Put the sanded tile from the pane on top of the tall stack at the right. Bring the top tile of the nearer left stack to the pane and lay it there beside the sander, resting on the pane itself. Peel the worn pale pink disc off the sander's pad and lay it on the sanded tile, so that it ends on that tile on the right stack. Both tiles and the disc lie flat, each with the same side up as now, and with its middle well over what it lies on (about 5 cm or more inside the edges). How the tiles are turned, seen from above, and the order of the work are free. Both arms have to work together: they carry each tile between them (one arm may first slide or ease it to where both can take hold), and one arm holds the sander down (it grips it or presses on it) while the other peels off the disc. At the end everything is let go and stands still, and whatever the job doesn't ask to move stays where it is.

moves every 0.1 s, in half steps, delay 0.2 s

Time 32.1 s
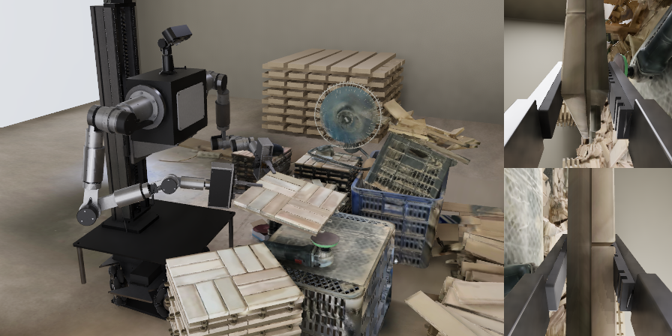C520 R506676664599511504512401490023e362683641 L518675692525513404489599510023e472684830

R484490477 L488494475
R484492477498504499490 L488492475500504500490
R484490477 L488492475
R483490479500504500490 L489492476498504499490
R488492482 L489494481
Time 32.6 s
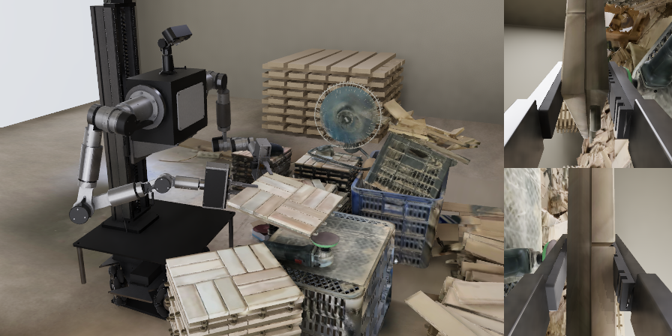C520 R502675659599511501511401490023e358682640 L515673686522512403489599510023e473684825

R488492482500504500490 L490494479500504500490
R485490478 L489492476
R484492477498504499490 L488492475498504499490e494504472
R484492477 L488492475
R484490477500504500490 L488492475500504500490
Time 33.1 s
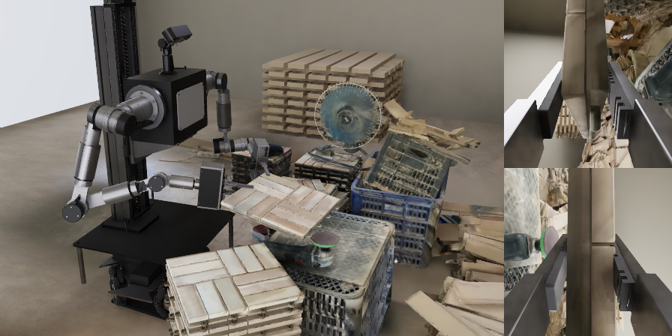C520 R499673653599512498512401490023e354680638 L512672680519512403489599510023e474685820

R484490477 L488492475
R484492477498504499490 L488492475498504499490
R486492481 L490494479
R488492482500504500490 L492496480500504500490
R485492478 L489496476
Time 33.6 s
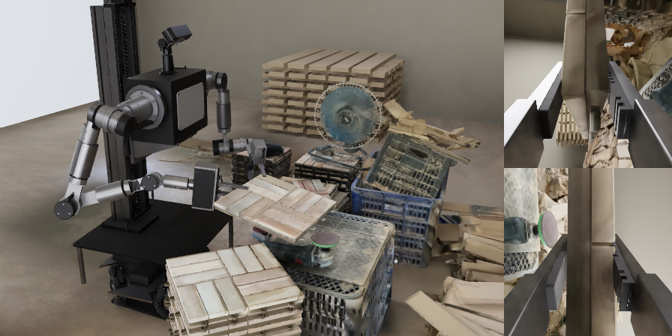C520 R494672647599512494511401490023e349677637 L509670674516511402489599509023e474685814

R484492477500504500490 L489494473500504500490e488504468
R484492477 L488494475e485504468
R485492478498502499490 L488494475498504499490
R487492477498504499490 L488494475
R485492476 L489494473500504500490e493500471
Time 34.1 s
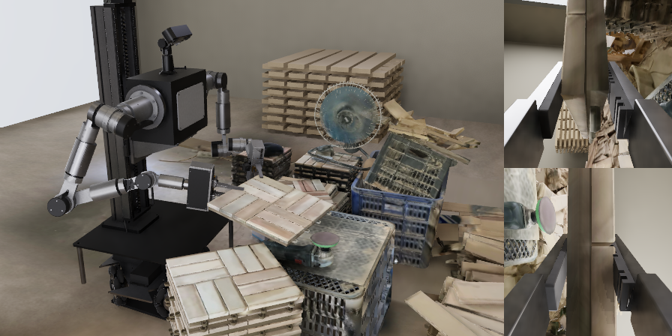C520 R490670641599513491512401490023e345675636 L506669667513511401488599510023e473686807

R486494481 L490494479
R488494482500502500490 L490494479498502499490
R487494480500504500490e485488505 L489496476498504499490
R487494477 L490496475
R485494476500504500490 L490494475500504500490e488498471
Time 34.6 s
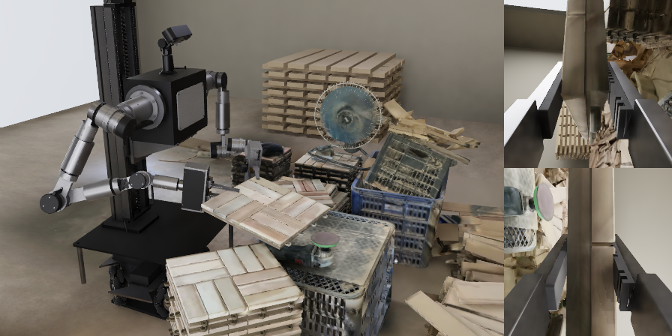C520 R486669635598513488512401490023e340672633 L502668660509511401489599510023e472685800

R485494476 L489494473e487498470
R485494478498504499490 L489496473
R487494477 L489496473498504499490
R489494481 L492496480
R489496481501502498490 L492498480e488498475
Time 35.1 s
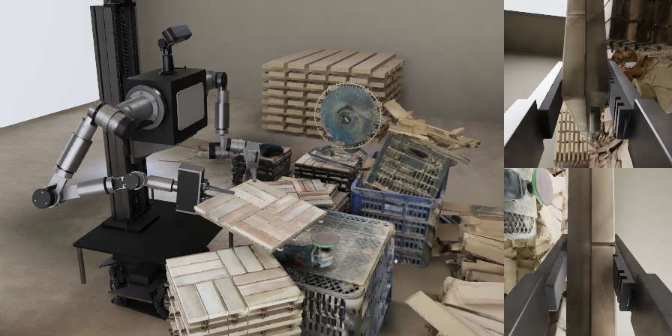C520 R483668629598513484511401490022e336668632 L499668653506510401489599510023e471684794

R488496478e484486502 L490498475500502500490e481498471
R487496477500504500490 L490498475
R487498477 L489498473500502500490
R487498477e486484486 L489498473501504498490
R487496477500502500490 L490498475
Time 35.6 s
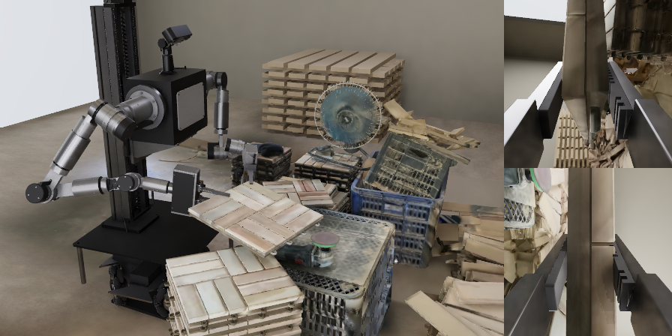C520 R480668623598513483511401490023e333665632 L497667648504510401489599510023e470683789

R487496477498504499490 L490498475498502499490e488494475
R489496481 L491498477e485496476
R489498481e490486486 L491498477498502499490
R488500478500502500490 L490500475
R488500475 L490498475500504500490
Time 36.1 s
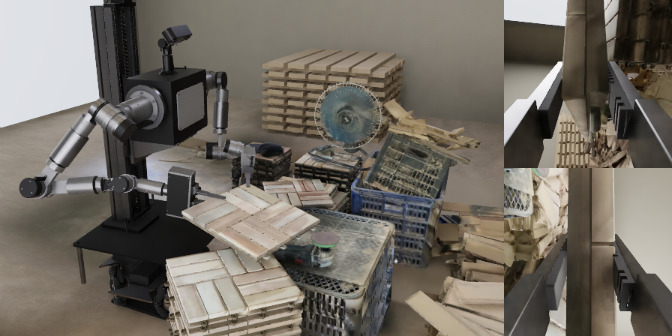C520 R476668617597513480511401490023e329661630 L494667641502510401489599510023e469681783

R488498475501502498490 L490500475
R489498476 L490500475e483492472
R489498476500502500490 L490498475500502500490e478490471
R487498477500504500490 L490500475
R489498481 L493498478
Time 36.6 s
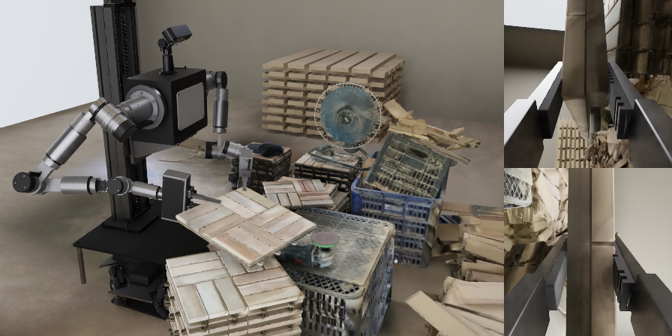C520 R473668611597513478511401489023e326657627 L491668635500510401490599510023e469679777

R490500479 L493498478498502499490
R488500478498502499490 L490500475
R488500478 L492500473500504500490
R489500476500502500490 L492500473
R488498475 L490498475e494488477
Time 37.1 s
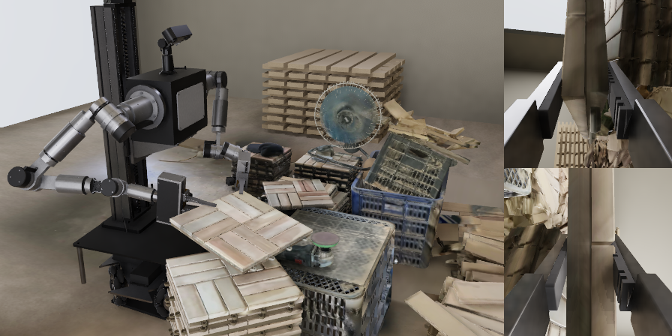C520 R469669604596513476511401489023e323652626 L488668627497510401490599510023e468676771

R488498478500502500490 L489500476498502499490e491488477
R489500481 L491500477
R490500482501502498490 L494498480
R494498487 L497500486
R497502491 L498504489500502500490
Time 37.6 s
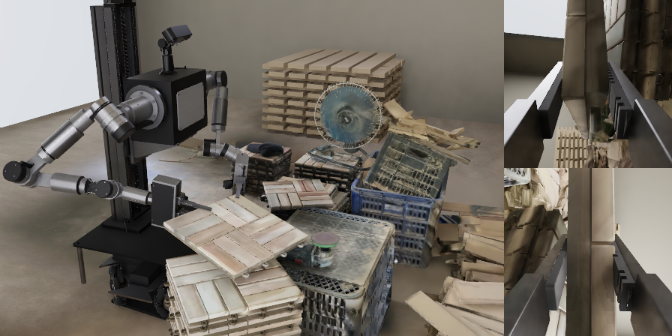C520 R466669598596513474511401489023e321649624 L486668621496510401489599510023e468673766

R496506492 L496506488
R496508492500502500490 L498506489
R497506491 L497506491
R496504492 L497506491499502497490
R497504493 L498506492
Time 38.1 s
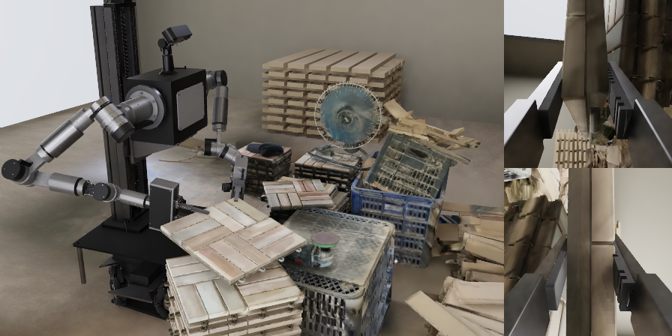C520 R465671596595513473511401489022e321648624 L485670619495510401489599511023e469671764

R497504493 L500504493
R497504493 L499502494
R498502496 L499502494
R498502496 L499504494
R498502496498502499490 L499502494
